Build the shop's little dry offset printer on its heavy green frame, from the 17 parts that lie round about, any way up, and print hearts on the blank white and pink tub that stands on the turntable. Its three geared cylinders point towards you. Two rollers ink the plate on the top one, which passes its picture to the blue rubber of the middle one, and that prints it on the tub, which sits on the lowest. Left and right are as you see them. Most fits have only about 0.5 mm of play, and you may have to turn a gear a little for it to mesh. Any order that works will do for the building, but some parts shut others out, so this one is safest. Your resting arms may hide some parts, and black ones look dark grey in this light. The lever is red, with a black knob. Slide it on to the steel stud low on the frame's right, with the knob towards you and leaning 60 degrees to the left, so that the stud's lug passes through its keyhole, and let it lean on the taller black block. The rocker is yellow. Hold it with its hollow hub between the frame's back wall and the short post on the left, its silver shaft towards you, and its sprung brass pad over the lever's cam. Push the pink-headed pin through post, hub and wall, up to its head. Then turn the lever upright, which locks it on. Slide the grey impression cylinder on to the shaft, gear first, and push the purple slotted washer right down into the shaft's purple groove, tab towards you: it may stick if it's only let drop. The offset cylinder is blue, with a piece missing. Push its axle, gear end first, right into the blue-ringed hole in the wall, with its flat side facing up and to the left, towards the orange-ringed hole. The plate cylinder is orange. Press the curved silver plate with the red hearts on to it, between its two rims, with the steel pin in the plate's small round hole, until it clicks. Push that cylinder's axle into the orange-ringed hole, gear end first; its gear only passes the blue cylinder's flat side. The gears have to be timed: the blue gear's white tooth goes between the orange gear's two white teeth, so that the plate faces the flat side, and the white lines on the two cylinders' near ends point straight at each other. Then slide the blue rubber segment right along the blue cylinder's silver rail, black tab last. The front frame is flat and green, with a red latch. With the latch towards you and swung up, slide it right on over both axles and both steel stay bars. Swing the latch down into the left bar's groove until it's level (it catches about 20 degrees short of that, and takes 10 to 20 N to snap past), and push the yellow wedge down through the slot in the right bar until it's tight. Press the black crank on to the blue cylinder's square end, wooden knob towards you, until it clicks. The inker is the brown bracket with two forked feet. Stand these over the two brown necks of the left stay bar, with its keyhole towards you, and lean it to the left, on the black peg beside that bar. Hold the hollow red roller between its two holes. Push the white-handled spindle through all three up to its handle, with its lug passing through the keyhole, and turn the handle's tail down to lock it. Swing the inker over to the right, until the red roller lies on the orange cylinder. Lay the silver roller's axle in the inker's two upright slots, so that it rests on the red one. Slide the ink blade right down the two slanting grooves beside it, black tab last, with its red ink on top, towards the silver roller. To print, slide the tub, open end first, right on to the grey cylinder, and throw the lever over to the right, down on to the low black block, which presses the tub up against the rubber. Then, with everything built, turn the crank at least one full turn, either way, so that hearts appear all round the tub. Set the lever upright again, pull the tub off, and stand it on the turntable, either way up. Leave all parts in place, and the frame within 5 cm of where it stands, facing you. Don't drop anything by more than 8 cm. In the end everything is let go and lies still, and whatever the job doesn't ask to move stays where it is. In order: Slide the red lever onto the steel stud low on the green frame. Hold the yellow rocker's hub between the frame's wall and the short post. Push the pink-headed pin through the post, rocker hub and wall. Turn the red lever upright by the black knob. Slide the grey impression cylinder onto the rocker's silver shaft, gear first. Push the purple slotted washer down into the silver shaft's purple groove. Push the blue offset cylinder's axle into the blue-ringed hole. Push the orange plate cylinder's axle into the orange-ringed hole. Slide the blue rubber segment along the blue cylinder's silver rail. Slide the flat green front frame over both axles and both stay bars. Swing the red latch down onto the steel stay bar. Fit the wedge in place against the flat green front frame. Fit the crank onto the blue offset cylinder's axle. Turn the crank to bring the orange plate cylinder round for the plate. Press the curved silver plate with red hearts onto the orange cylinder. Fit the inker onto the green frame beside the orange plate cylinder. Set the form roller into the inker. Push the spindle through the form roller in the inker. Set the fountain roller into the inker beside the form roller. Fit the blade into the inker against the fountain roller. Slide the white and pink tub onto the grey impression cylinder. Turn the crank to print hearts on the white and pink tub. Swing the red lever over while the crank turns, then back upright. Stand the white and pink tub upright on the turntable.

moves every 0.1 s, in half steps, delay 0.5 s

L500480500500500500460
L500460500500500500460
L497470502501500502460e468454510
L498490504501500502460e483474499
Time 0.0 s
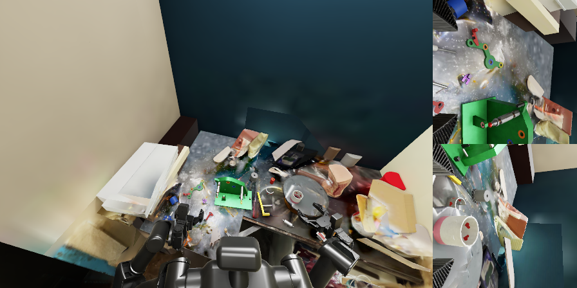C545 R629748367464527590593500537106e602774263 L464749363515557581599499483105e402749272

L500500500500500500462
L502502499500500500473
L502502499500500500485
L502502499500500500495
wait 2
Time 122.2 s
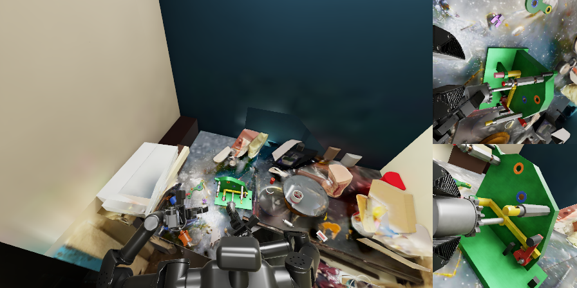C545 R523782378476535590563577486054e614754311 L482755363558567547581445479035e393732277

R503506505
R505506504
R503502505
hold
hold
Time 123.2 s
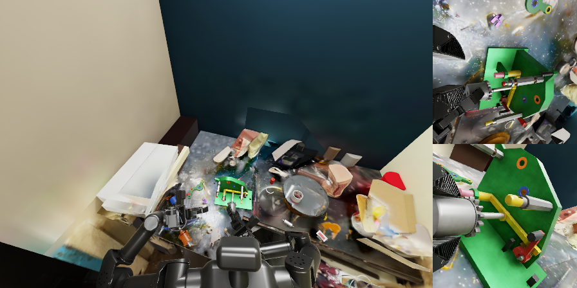C545 R524785379476534591565575489054e615754310 L482755363558567547581445479035e393732277

R503496501
R502496503
R500496504
R501498506
R500498507
R500496507
R501496509
R501496509
R502498508
R502498508
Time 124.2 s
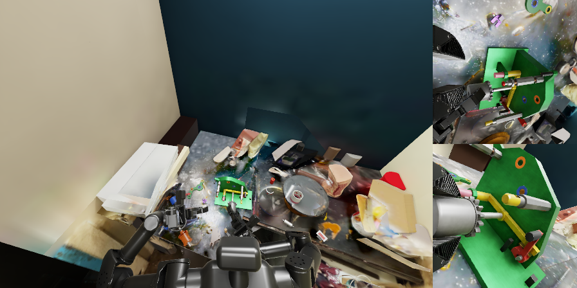C545 R525785380476534591565575489054e615754310 L482755363558567547581445479035e393732277

R502498511
R503498512
R503498512
R504498511
R504498511
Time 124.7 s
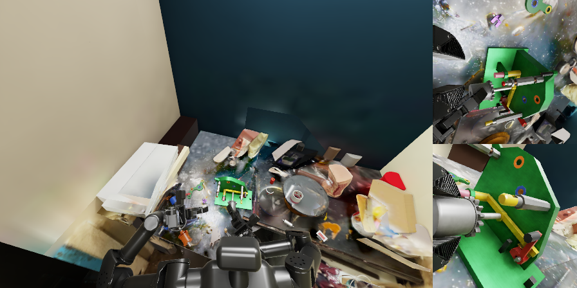C545 R525785381475534591565575489054e615753311 L482755363558567547581445479035e393732277

R503498512
R503498512
R503498512
R503498510
R503498510
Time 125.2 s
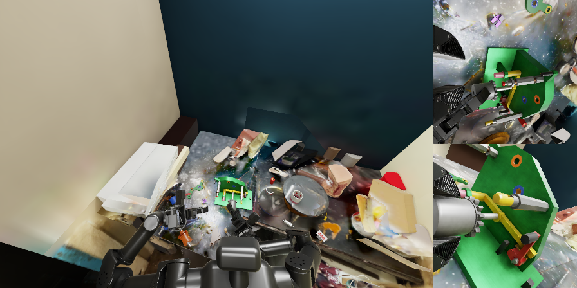C545 R525785384475534591565575489054e616752312 L482755363558567547581445479035e393732277

R502500511
R503498512
R503498512
R504498511
R504498511
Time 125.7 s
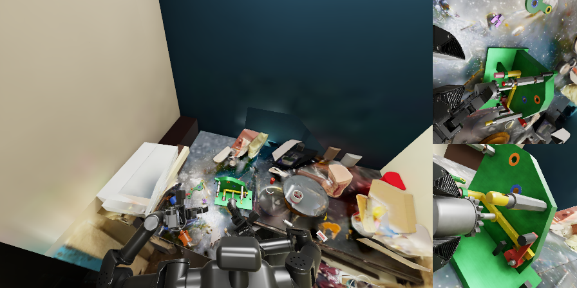C545 R525785386475534591565575489054e616752312 L482755363558567547581445479035e393732277

R503500512
R503500512
R503498510
R503498510
R503500512
